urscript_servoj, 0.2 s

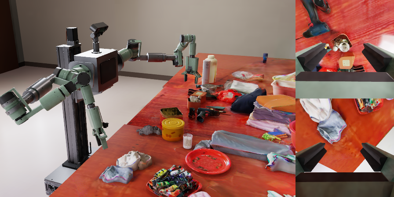R joints 77 -17 -44 -124 85 109 -10, 421 -602 181, 32 -10 -94, 69 -66 30, 75. L joints 13 43 -47 -94 -89 118 47, 572 450 214, -1 0 -100, -96 28 0, 75. Torso joints 505. Base. Camera 1074 -1673 874, -35 87 -34, 93 37 0
servoj([1.3451, -0.2975, -0.7658, -2.1637, 1.4797, 1.8972, -0.1667]) # right
rq_move(0) # right
servoj([0.2320, 0.7592, -0.8120, -1.6403, -1.5522, 2.0587, 0.8223]) # left
rq_move(0) # left
set_torso([0.505])
set_base([0.000, 0.000, 0.0000])

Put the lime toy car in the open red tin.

set_base([0.010, 0.003, 0.0000])
